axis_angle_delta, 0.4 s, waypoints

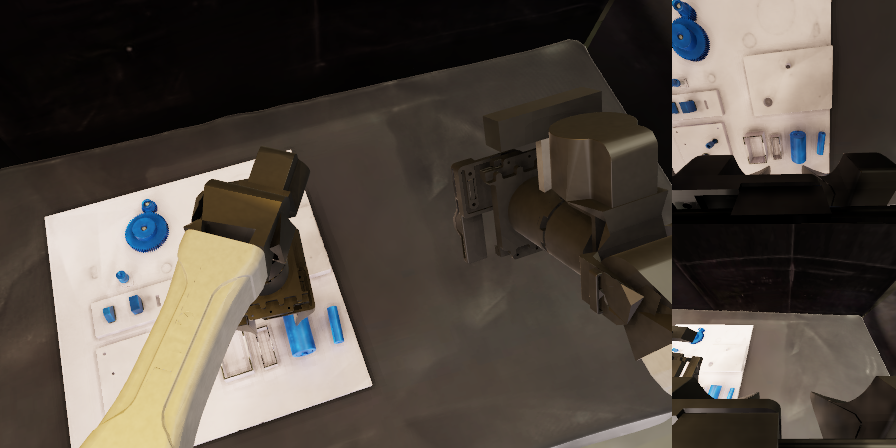R 339 -252 223, 75 0 -66, -1 -100 0, 74. L 343 3 89, 11 1 -99, -11 -99 -2, 48. Camera 139 -5 766, 41 -14 -90, -33 -94 0

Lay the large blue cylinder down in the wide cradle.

right position: 0.0 0.0 0.0; rotation: 0.73 0.68 0.10 0.1
left position: -0.2 -2.2 -1.3; rotation: 0.02 0.84 0.54 3.9; gripper: 4.7
